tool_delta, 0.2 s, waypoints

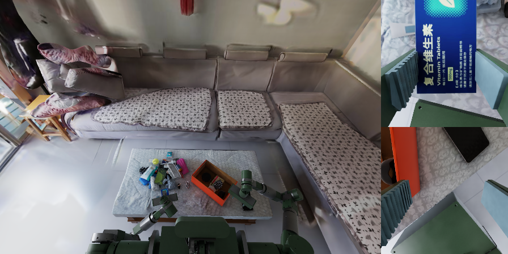R 336 1100 390, 11 98 13, 76 0 -65, 70. L -144 1192 428, -8 93 36, 97 -1 24, 50. Camera 1275, 2 73 68, 100 -2 0

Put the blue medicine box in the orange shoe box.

R499497500500499500499 L511522490498498507495
